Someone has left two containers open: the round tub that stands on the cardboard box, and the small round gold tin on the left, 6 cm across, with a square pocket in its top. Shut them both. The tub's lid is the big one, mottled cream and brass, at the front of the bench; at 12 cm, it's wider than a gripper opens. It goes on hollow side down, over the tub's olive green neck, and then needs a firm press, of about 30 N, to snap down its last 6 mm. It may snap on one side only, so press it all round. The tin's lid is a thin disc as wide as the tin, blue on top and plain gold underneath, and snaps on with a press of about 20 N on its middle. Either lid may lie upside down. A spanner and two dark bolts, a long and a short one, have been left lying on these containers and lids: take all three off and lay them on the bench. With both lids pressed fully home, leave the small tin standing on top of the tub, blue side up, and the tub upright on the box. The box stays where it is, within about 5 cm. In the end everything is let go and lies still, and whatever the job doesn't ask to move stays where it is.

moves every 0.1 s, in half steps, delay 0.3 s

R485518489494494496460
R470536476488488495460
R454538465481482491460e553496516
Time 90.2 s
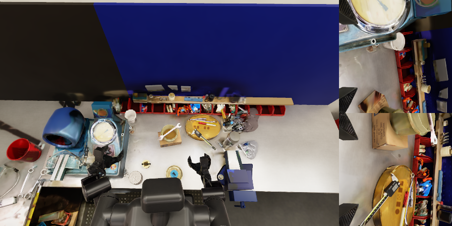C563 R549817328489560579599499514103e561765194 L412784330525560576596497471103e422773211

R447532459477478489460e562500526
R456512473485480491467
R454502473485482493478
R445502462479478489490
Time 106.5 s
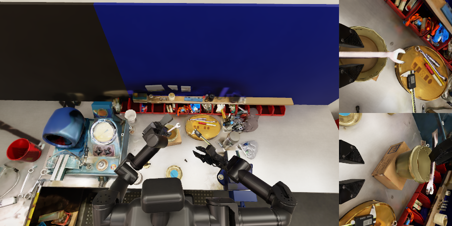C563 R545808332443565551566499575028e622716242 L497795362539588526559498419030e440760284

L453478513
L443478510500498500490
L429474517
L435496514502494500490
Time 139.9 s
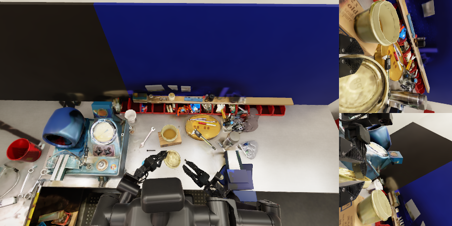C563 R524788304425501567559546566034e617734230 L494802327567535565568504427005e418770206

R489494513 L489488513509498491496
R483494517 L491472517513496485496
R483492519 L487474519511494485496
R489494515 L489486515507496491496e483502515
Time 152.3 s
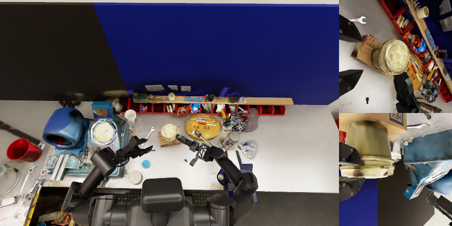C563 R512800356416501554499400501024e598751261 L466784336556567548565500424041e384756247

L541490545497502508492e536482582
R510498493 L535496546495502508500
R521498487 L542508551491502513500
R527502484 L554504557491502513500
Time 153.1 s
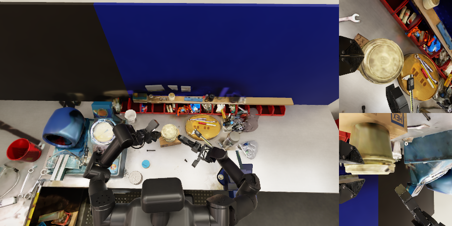C563 R516800354416501554499400501027e601749259 L483789355544582536564500423000e405751284

R527504460498500496509 L537498542495502510500
R517504455496504494500 L530496528496502506500
R510502445493504492500 L522502525496502506500e522450533
R508506439491502493500 L521502521496502506500e518446531
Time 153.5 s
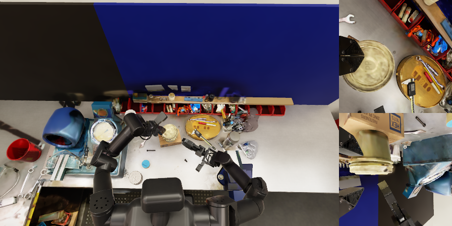C563 R522799346416504555496400502058e607744253 L490792364537588529563500422000e415741297

R507504453494504494500 L508498526499500508500
R505504462496502494500 L509498519
R504504468 L511498507
R504502476498502496500 Le497476508
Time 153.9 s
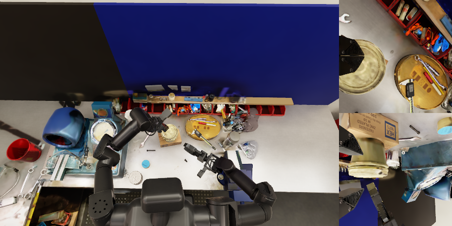C563 R525799337419510557492400505060e613738246 L495793368533591526562500422000e420733303

R503502480 Le491470509
R501502482 L488498507
R503502486498500498500 L492498505
R503504486
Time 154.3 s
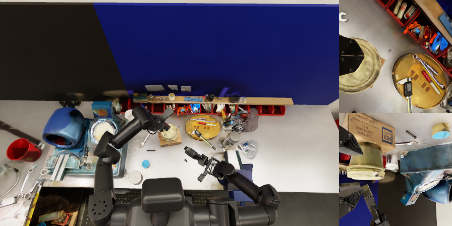C563 R526799331420513558489401507060e616734243 L497793369533591525562499422000e421729305

R503504486498502498500 L504500496e494474506
R501504486498502498500 L504500498e493470509
R499504488 L487498511
R499504492
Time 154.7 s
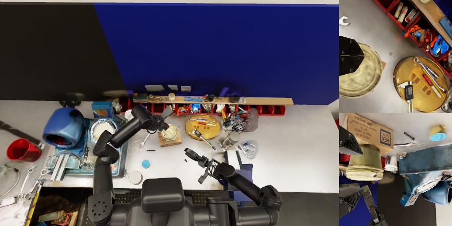C563 R526799329420514558488401508060e617732241 L496793369533591525562499422000e420727305

R502504496
R502504496
R500504498
R500504498
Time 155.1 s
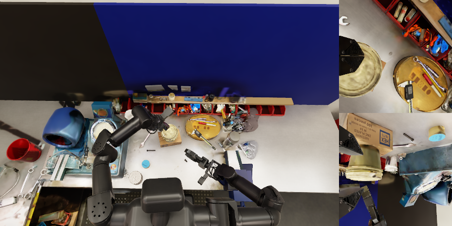C563 R526799327420515559487401508060e617731241 L496792370532591526562500422000e419725306

R500504498
hold
hold
hold
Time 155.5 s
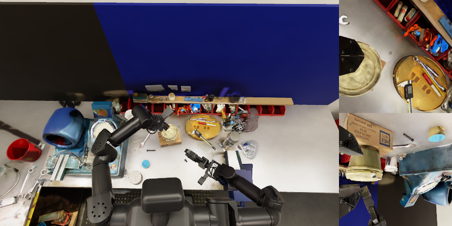C563 R526799327420515558487401509060e617731241 L496792370532591526562500422000e419724306

hold
L500516498
L500532498
L497538492
L497532490
L499520492e498496500
L499520490e498492502
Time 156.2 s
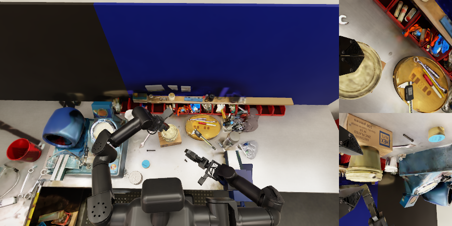C563 R526800327420515559487401509060e617731241 L496796370532591526562501422000e418725305

L495516490
L495514490
L495502492
L498490494
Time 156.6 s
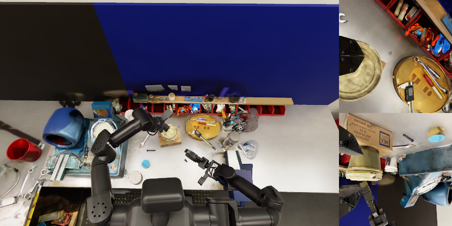C563 R526800327420515558487401509060e617731241 L496798370533590527563500422000e417725305

L517484481
L540478471
L557490456
L559504450
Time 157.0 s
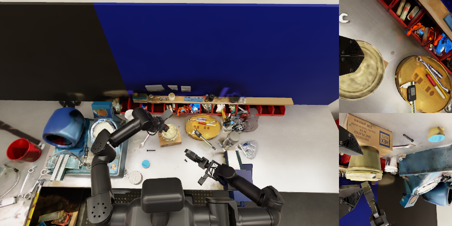C563 R526800327420515558487401509060e617731241 L496797369532591526563501422000e418724306

L540508463e516502503
L519514481e504494504
L500520496
L500520494
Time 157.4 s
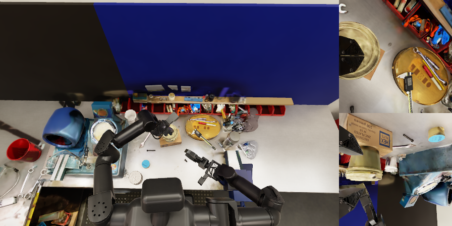C563 R526800327420515558487401509060e617731241 L505795362532591526563500422000e422727306

L501520490
L497520490
L495518488
L495498490
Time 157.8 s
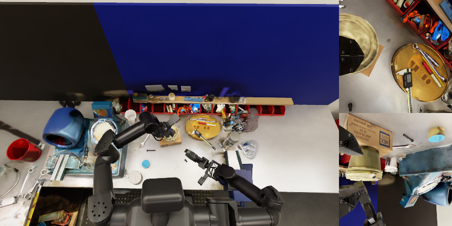C563 R526800327420515558487401509060e617731241 L507797361533590527563501422000e421727306

L497478492
L500460496
L507446508e505462512
L504466506e503470510
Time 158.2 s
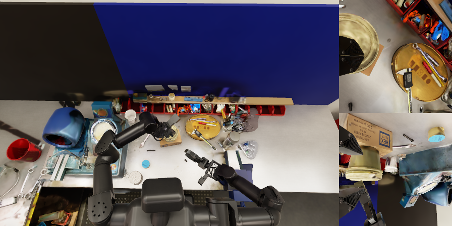C563 R526800327420515558487401509060e617731241 L506797360532591526562500422000e421726306

L497488508
hold
hold
hold
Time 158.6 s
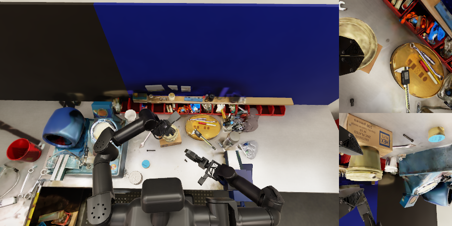C563 R526800327420515558487401509060e617731241 L507790361532591526562500422000e421722307

L505514492
L509528487
L507530484
L505526486
L503522490
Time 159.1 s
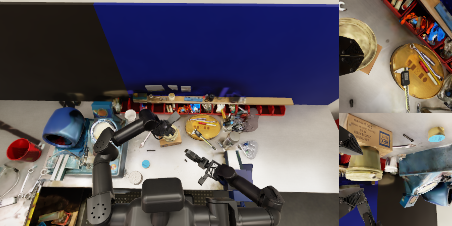C563 R526800327420515558487401509060e617731241 L507791361532591526563500422000e421722307

L501520490
L501516492e500498500
L502516494e500496502
L498512496
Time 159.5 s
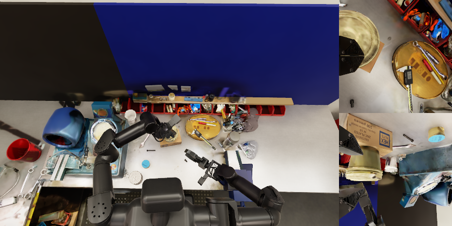C563 R526800327420515558487401509060e617731241 L507796359532591526562500422000e421725306

L496514494
L496518494
L495522492
L493520492
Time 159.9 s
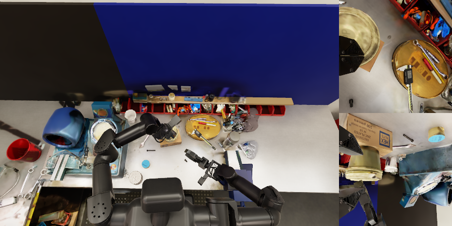C563 R526800327420515558487401509060e617731241 L508797358533591526562500422000e421725306

L495514492
L496512494
L496510494
L496510494
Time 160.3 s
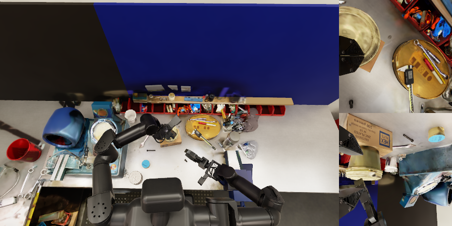C563 R526800327420515558487401509060e617731241 L508798358533591527562500422000e421725306

L496510494
L496510494
L496510494
L496510494
L496510494
L496512494
L496512494
L496510494
L496488494
L496466494
L481454487498500502540
L468452478500500500540
L454484469500500500540
L447512463500500500540
